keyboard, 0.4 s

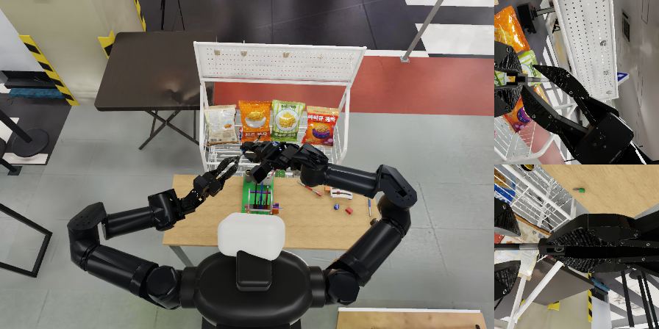R -4 993 642, -60 63 50, -47 -78 41, 30. L -38 995 599, 66 1 75, 74 20 -64, 15. Camera 1347, 1 86 50, 100 -1 0

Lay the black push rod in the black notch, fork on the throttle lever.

L> i20 j23 x15
